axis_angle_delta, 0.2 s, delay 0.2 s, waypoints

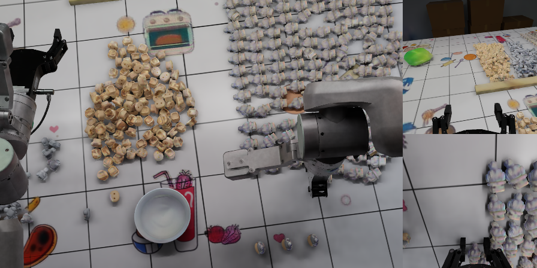R 303 -192 14, 0 -11 -99, 100 -8 0, 28. L 563 247 148, 95 -11 -29, -12 -99 -4, 70. Camera 126 27 874, 31 -4 -95, -13 -99 0

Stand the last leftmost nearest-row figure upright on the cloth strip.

right position: -0.2 -1.8 0.0; rotation: -0.99 0.09 -0.09 6.0; gripper: 2.8
